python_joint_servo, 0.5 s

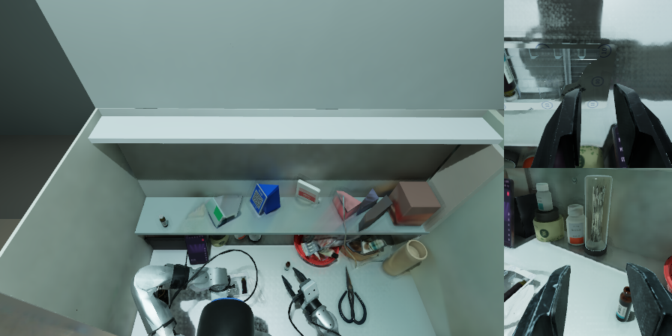R joints 32 -42 -20 -43 48 8 24, 233 -170 129, 85 53 -9, 53 -85 0, 39. L joints -113 54 -103 -36 -4 8 -72, 210 67 59, 11 8 -99, -16 99 6, 21. Camera -44 -37 990, 65 -1 -76, -1 -100 1
right.servo_j([0.563, -0.732, -0.354, -0.755, 0.841, 0.139, 0.422])
right.gripper.move(0.039)
left.servo_j([-1.979, 0.949, -1.791, -0.627, -0.071, 0.142, -1.255])
left.gripper.move(0.021)

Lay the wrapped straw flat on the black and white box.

right.servo_j([0.569, -0.742, -0.350, -0.753, 0.846, 0.127, 0.420])
right.gripper.move(0.040)
left.servo_j([-1.951, 0.888, -1.790, -0.593, -0.068, 0.147, -1.192])
